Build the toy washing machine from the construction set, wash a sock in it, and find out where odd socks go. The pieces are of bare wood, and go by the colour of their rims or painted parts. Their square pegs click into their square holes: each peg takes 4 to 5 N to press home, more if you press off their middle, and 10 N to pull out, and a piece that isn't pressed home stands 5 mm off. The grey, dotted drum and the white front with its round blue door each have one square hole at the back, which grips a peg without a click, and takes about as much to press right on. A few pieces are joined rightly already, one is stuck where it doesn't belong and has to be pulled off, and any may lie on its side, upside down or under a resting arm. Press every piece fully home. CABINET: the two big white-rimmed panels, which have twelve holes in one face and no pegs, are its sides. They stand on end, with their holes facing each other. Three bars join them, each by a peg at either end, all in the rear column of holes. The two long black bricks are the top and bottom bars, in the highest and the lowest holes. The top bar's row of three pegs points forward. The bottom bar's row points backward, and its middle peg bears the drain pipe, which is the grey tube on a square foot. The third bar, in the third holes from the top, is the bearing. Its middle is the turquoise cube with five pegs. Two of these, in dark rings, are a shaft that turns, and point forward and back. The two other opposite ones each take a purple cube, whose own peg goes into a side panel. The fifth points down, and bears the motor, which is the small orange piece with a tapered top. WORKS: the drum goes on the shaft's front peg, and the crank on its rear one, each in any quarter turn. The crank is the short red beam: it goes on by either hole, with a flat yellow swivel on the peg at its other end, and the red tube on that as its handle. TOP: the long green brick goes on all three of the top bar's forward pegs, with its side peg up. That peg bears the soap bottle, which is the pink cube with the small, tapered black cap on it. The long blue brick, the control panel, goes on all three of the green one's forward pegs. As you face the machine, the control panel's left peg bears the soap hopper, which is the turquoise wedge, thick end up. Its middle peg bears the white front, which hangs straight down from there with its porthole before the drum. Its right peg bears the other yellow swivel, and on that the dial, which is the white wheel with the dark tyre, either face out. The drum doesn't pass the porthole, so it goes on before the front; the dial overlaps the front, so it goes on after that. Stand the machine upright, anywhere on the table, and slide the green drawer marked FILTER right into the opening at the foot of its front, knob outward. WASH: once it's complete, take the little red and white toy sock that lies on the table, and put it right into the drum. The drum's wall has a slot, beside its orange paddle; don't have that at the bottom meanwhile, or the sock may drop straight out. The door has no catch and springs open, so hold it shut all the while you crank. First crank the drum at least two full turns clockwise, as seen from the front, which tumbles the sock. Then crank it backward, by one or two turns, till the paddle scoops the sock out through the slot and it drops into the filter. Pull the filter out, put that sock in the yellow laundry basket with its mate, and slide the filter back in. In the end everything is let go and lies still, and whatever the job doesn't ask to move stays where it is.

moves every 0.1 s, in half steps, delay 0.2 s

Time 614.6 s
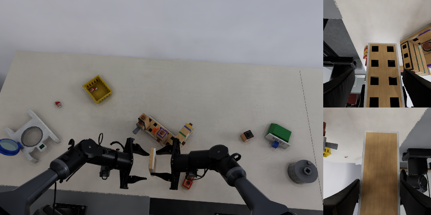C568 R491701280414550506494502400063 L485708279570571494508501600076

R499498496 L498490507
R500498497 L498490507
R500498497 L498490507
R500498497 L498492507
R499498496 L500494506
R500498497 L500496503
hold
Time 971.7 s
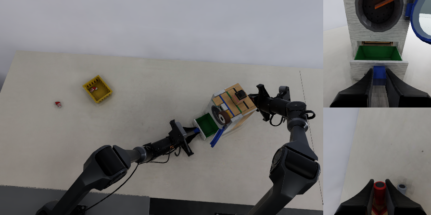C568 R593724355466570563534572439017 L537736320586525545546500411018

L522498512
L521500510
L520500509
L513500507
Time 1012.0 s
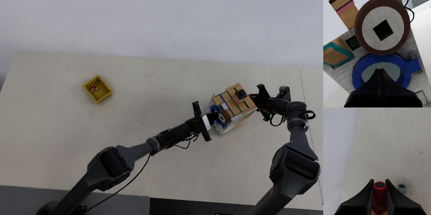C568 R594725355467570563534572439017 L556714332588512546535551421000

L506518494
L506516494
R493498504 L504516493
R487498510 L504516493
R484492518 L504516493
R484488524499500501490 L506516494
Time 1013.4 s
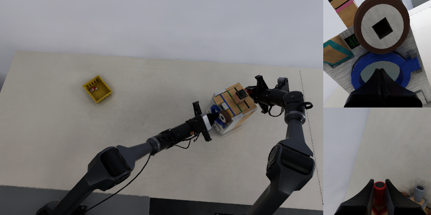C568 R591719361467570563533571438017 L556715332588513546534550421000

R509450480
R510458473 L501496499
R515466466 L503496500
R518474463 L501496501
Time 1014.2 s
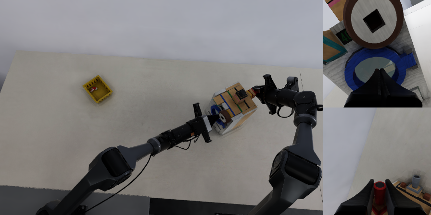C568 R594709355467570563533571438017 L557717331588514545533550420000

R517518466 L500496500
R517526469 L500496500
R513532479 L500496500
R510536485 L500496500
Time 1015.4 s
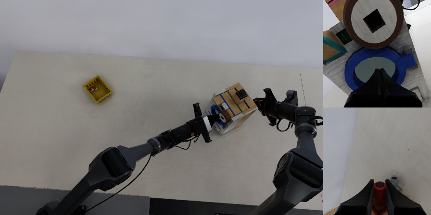C568 R597722349467570563533571438017 L557717331588514545533550420000

R477506539
R475498541
R475488541
R475480538500498500490
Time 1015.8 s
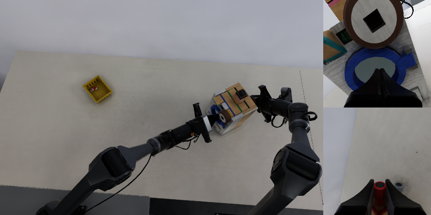C568 R595725354467570563533571438017 L557717331588514545533550420000

R478470532
R481462527
R486460517
R490458510
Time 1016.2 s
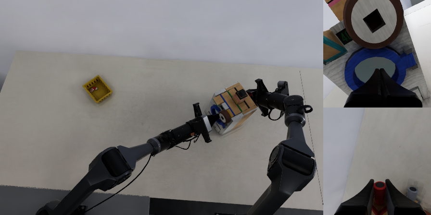C568 R592722360467570563534571438017 L557717331588514545533550420000

R491468506
R494478503
R494482503
R494484503
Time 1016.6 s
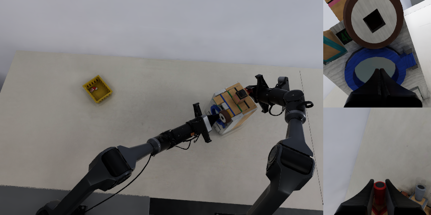C568 R591718361467571562533571438017 L557717331588514545533550420000

R494484503
R494484503
R494484503
R494484503
R494484503
R496486501
R496490501
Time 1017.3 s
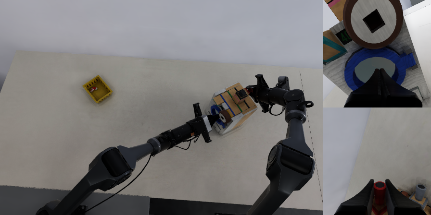C568 R591718362467571562533571438017 L557717331588514545533550420000

R496494501
R496496501
R496496501
R496496501
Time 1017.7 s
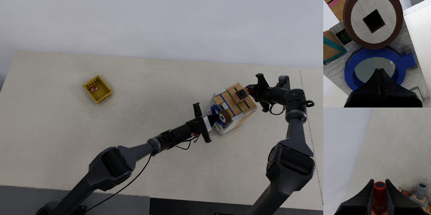C568 R591716362467571563534571438017 L557717331588514545533550420000

R496498501
R496498501
hold
R496498501
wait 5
R504488496501502501490
R510474493
R513468485
R516468476
R519472471
R523478466
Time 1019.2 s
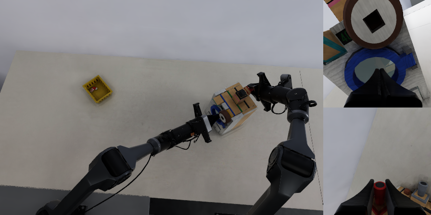C568 R591712361467570563535572439017 L557717331588514545533550420000

R525488462
R525494459
R526502458
R526510458
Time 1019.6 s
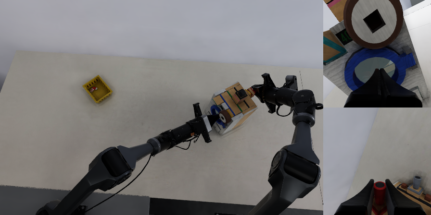C568 R593709357467570563535571439017 L557717331588514545533550420000

R523518461
R522526462
R520534466
R519542471
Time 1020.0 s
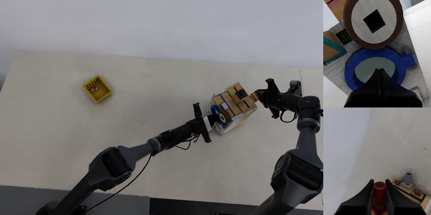C568 R596709352467570564534572439017 L557717331588514545533550420000

R514550478
R512554483
R504558493
R499562501494500500490
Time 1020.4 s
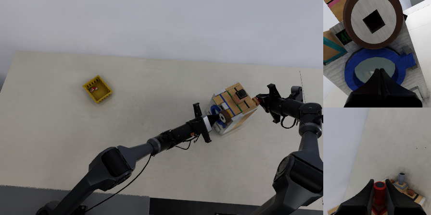C568 R597713348467569564534573440017 L557717331588514545533550420000

R494564511
R490564518
R483552525
R480540531
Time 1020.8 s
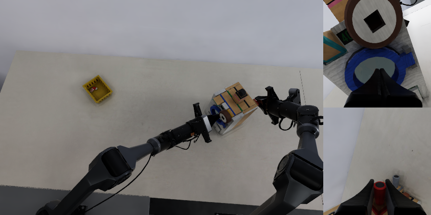C568 R598718349467570564535572440017 L557717331588514545533550420000

R478524535
R477516536
R477504536
R478494535500504506490
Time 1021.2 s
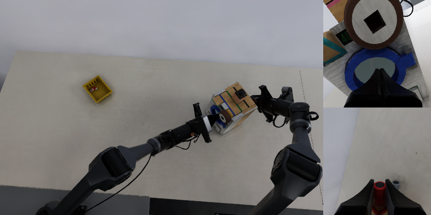C568 R595724354467571563536571439017 L557717331588514545533550420000

R481484529499504504490
R483476525
R487468518
R490466510
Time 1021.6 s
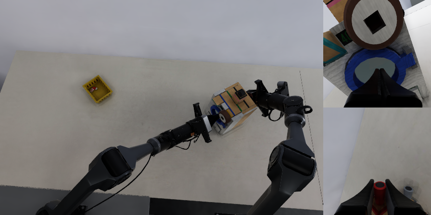C568 R592722360468570563535571439017 L557717331588514545533550420000

R501468499
R510468493497502503490
R513468485
R516470479
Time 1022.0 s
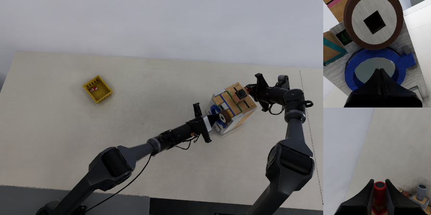C568 R590716362467570564535571439017 L557717331588514545533550420000

R519476473
R519482471
R519490473
R516494476
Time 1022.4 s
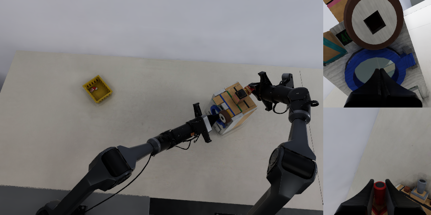C568 R591710360467570563535572440017 L557717331588514545533550420000

R513500482
R512502486
R510504490
R509504492
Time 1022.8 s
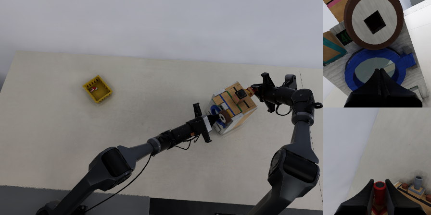C568 R592709358467570563535571439017 L557717331588514545533550420000

R507504490
R507504490
R507504490
R509504492
R509504492
R506504492
R506504492
R506504492
R506504494
R506504494
R506504494
R504504496
R504504496
R504504496
R504504496
R504504496
R504504496
R504504496
R504504496
R503504497
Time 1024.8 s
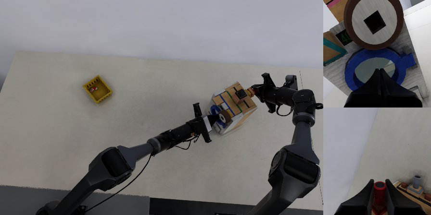C568 R592708357467570563535571439017 L557717331588514545533550420000

R501504499
R501504499
R501504499
R497508506
R491510511
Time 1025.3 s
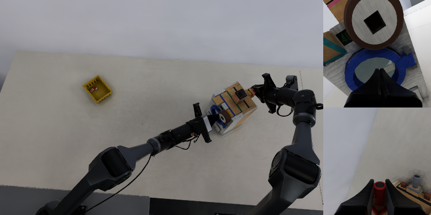C568 R593708357467570563534571439017 L557717331588514545533550420000

R488516520
R490520524
R487530530
R485538531
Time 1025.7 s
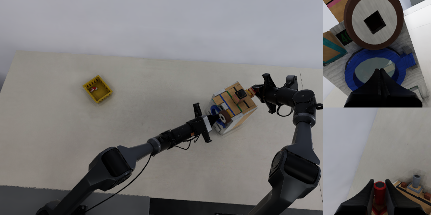C568 R592708357467570563534571439017 L557717331588514545533550420000

R488550525
R491558520
R501562507
R509566497
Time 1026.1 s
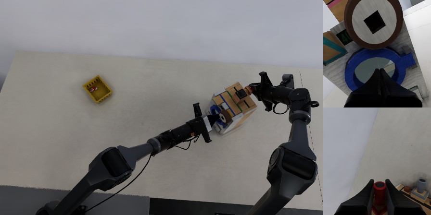C568 R591711361467569564533572439017 L557717331588514545533550420000

R513566487
R514566480
R519560471
R522554465
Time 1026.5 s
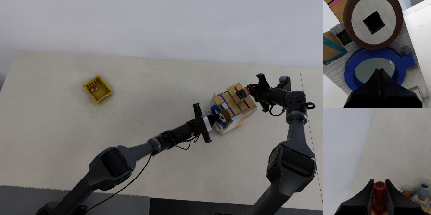C568 R591716361467568565532573440017 L557717331588514545533550420000

R522544459494496497490
R519534456497496497490
R519516459
R519500462
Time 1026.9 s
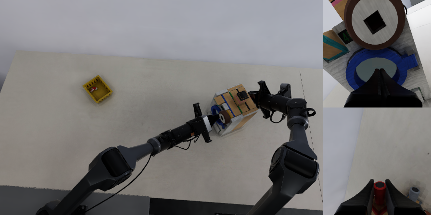C568 R594723356467570564531572438017 L557717331588514545533550420000

R516484468
R513476470
R509466478
R507458485
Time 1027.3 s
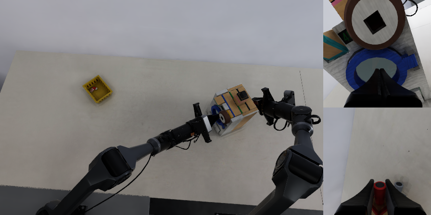C568 R597724350467570563531571437017 L557717331588514545533550420000

R504452493
R500452497
R493454507500496497490
R484456515
